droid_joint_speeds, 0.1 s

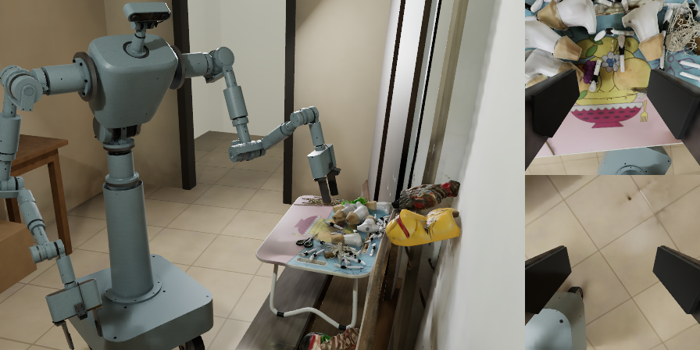R joints 115 -78 -88 -79 17 50 -6, 444 -396 -203, 35 1 -94, -1 -100 -2, 88. L joints -148 -92 97 -99 7 110 -26, 700 458 145, 24 10 -97, 38 -92 -1, 70. Base. Camera 1851 -858 855, -71 61 -34, 65 76 0

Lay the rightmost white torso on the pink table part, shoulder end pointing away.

[0.00, 0.00, 0.00, 0.00, 0.00, 0.00, 0.00, 0.00, -0.06, -0.01, 0.00, 0.15, 0.00, 0.00, -0.07, 0.22, 0.000, 0.000, 0.00]
